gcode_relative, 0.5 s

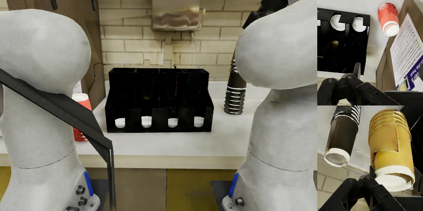R 420 -315 344, 43 34 -84, -61 79 0, 56. L 207 216 414, 42 7 -91, -17 99 0, 88. Camera -314 3 354, 94 1 -35, 1 -100 1

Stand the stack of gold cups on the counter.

T1 G91 G1 X-3.1 Y-11.5 Z-115.0 A0.1 B0.2 C0.2 S15.6
T2 G91 G1 X0.0 Y0.0 Z0.0 A0.0 B0.0 C0.0 S87.4
